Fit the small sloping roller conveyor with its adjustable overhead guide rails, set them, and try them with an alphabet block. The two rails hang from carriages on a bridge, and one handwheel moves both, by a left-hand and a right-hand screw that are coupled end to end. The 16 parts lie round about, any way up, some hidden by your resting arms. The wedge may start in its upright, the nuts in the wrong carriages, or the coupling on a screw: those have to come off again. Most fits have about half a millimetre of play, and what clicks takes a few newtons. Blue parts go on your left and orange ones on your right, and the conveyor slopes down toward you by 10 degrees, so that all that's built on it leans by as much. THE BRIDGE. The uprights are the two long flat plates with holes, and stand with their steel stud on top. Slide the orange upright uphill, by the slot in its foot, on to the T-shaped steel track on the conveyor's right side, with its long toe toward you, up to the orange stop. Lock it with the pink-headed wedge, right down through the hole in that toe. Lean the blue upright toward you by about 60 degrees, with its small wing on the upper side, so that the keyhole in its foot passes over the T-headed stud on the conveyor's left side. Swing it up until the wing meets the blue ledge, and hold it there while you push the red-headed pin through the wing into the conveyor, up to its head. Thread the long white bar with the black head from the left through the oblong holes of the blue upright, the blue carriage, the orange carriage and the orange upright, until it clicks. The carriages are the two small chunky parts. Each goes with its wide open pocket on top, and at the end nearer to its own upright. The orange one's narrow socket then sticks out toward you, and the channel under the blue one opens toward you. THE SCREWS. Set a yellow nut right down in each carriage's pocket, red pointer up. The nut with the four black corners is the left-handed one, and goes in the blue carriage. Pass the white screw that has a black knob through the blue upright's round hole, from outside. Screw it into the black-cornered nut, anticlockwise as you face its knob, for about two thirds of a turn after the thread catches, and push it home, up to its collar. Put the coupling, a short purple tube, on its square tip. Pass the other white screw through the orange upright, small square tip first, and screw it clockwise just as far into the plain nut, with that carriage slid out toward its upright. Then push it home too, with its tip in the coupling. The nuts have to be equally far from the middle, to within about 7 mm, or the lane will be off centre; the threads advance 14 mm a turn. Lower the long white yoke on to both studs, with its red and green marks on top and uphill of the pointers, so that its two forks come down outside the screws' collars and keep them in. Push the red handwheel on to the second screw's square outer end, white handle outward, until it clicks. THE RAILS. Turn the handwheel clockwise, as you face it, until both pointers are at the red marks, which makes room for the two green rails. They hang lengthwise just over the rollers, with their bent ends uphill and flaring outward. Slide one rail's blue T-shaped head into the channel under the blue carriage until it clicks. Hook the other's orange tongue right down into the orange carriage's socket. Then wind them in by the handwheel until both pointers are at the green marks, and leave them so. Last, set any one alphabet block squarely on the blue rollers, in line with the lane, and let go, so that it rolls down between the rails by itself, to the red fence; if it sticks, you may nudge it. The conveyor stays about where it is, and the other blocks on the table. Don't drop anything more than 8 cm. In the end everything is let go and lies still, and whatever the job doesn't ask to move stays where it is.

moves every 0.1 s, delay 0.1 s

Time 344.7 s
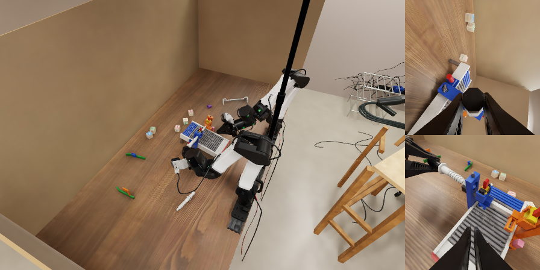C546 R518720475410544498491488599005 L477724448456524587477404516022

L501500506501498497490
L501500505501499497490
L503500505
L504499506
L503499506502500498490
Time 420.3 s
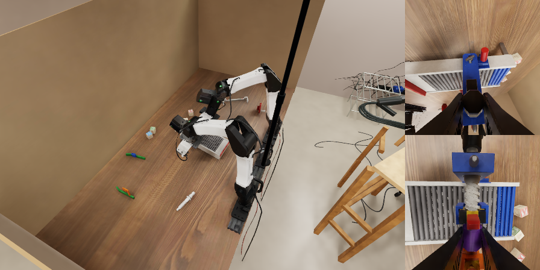C546 R500724488465593490417474549021 L488725464501581558417468546022

R504512493498498496490
R504511490497498497490
R503510489497497497490
R504510489497497497490
R504510489497497497490
R504510489497497497490
R504510489497497497490
R504510489497497497490
R504509490497497497490
R504509491497497497490
R504509491498497497490 L502500501
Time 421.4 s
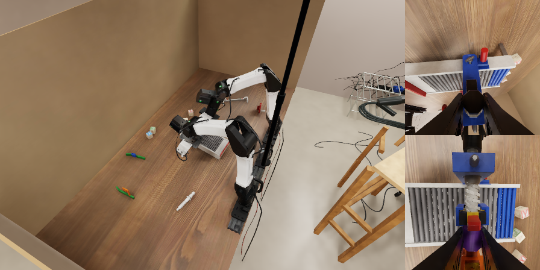C546 R500724488465593489417475549021 L488725464501582558417468546022

R502504496499499498516 L501499501500500499516
R500500501501500500516 L501499500500500500516
R503482505501501502513 L498485492501501501513
R507466518504503502500 L496471485502502501500
R508460509503505502500 L486470475499506507500
R506459498501505502500 L475474467496511514500
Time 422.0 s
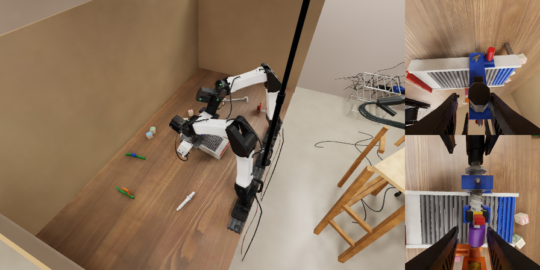C546 R500717484464592482415477548036 L489722460505583556417473549036

R505473499502506501500 L478482472495511514500
R504482491500507498500 L476488470492512516500
R503485487500508496500 L475492465489513515500
R500487487500508497500 L475495464489512514500
R499493485500509496500 L474495463488512514500
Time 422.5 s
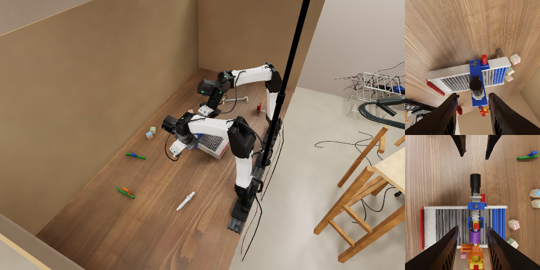C546 R499703472461588474417479551036 L481716448502587549429467562036

R500497484500510495500 L476494462488513514500
R498495482500510495500 L475493460487513514500
R496497479499510497505 L475493459487514513500
R493500478499510498505 L475493459487514513500
R493504478499510498500 L476493458487514513500
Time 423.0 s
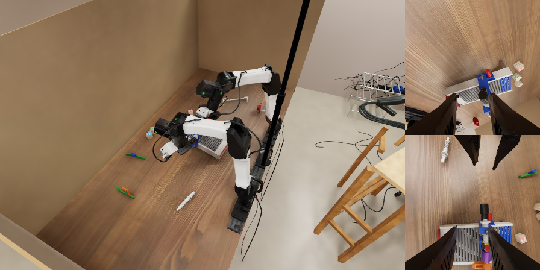C546 R499696455462586465418486556040 L473713435497592539446466577036

R491512477499510498500 L477493458486514512500
R491519477500510497500 L478492459486514512500
R492524478500510497500 L478493460487514512500
R493531481501510497500 L480492460487513511500
R495537485502510496500 L481490460487513511500
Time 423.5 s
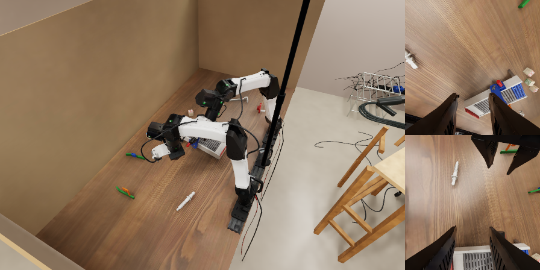C546 R496697438459581457420491559040 L466710423491595530462469587036

R498548488503509493500 L482489460487513511500
R498548498506509492500 L486492469489510508500
R497551499506509493500 L486492468488510508500
R495549496505509496500 L484491465488510509500
R496553493504509496500 L482488460487511510500
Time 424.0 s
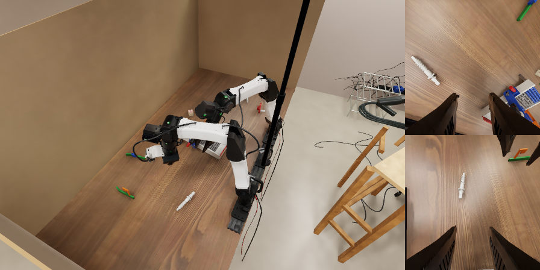C546 R495705427459578452421496561040 L461707414484596522478475594036

R498560493505509495500 L481488458486511511500
R497563495506509495500 L481489459486512511500
R497562497506509495500 L481490459486512510500
R496562498506509496500 L481490460486512510500
R496563499506509496500 L482491460487511509500
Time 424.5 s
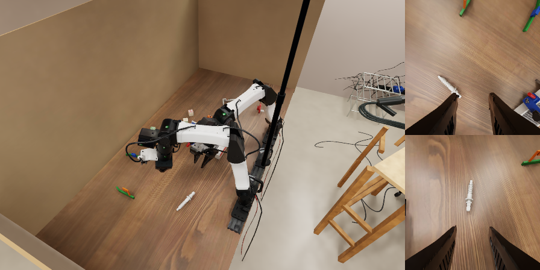C546 R494719414459574447421501562040 L454703401474596514494484598036

R497564501506510496500 L484494461487511508500
R498565503507509496500 L485493466489508507500
R498562506508509496500 L487493473490506506500
R496557509509509497500 L489493478492504505500
R496551512509509497500 L490493480493502505500
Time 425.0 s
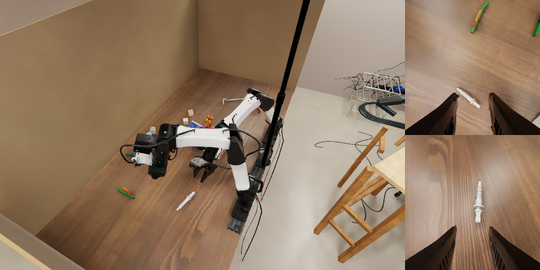C546 R493734404460572443422506562040 L449701392468594509507492599036

R496543517509509498500 L492494482494500504500
R494540518510509498500 L494495485495499503500
R493538519510509499500 L496496487496499502500
R491536518510508499500 L496496487496498502500
R490532517510508500500 L496496487496498502500
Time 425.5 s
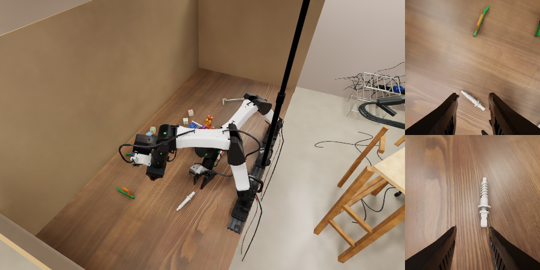C546 R493741402461572443422507562040 L448701391467594509508494599036

R489527517509508501500 L496496488496498502500
R487522515508508502500 L497497490497498502500
R486520514508508502500 L498498494
R486519514508508502500 L499499497
R488518516508508502500
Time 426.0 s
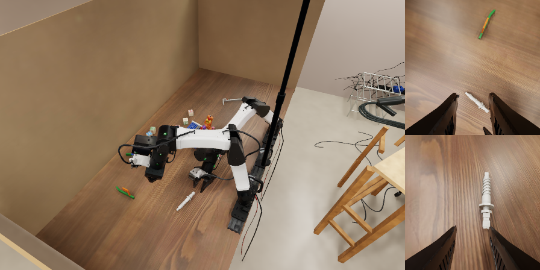C546 R493745400462573443422508562040 L447700388465594505507497600036

R489517518508508502500
R489515519508508502500
R490515520508508502500
R490516520508508502500
R490516520509508502500
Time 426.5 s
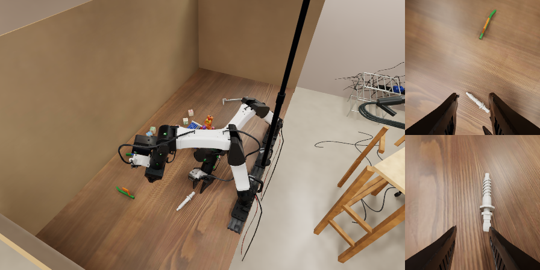C546 R492745400461573443422507562040 L447700388465594505506497600036

R491516519508508501500
R492515518508507501500
R494511515506506501500
R497508511505504500500
R500506507503502500500
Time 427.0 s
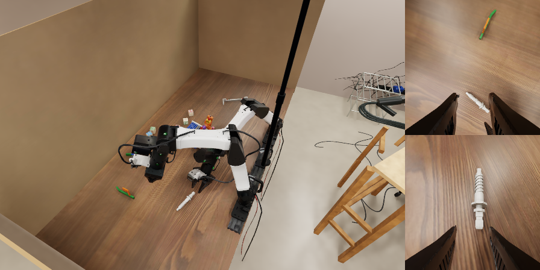C546 R491748403457575449425502567040 L447700388465594505506497600036

R501505504
R501503502
hold
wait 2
R494504499
R489509499500501500500
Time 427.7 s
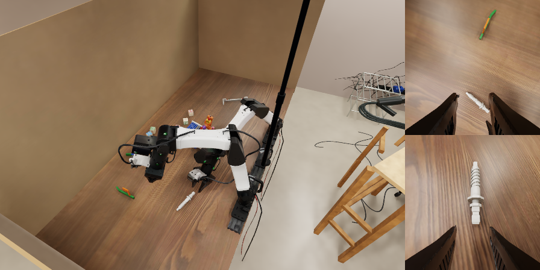C546 R491751404458577452426502567040 L447700388465594505506497600036

R487509499
R484504496
R483495493497500503500
R484492492497500503500
R487491493497500503500
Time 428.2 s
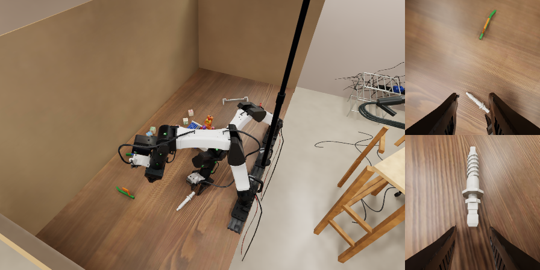C546 R489757404459578453427502568040 L447700388465594505506497600036

R488491493497500503500
R490493492498500502500
R490495490498500502500
R492497489
R494497491
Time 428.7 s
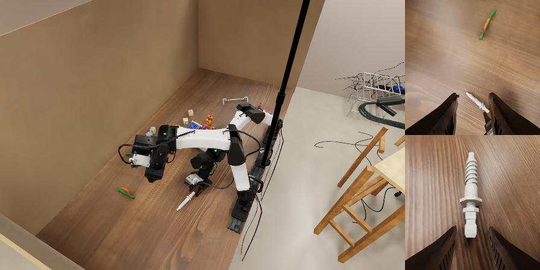C546 R487757402458577452427502568040 L447700388465594505506497600036

R496497493499499501484
R496497495499499501484
R496497495499500501492
R497497495
R497497495
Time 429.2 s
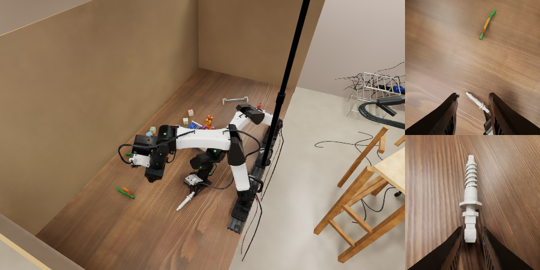C546 R486757402458577452427502568025 L447700388465594505506497600036

R497497497
R497497498500500501493
R498497499500500500493
R499497500
R499497500
